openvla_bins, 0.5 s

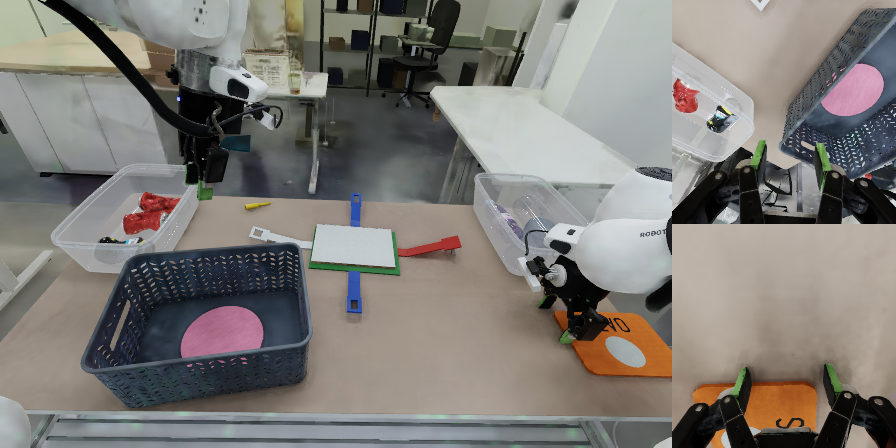R 442 201 674, -5 79 61, 0 -61 79, 76. L -239 -64 577, -25 86 45, 64 49 -58, 48. Camera 555, 5 -79 -61

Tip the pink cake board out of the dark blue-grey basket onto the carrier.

128 128 127 128 128 128 231 140 158 128 109 171 178 147
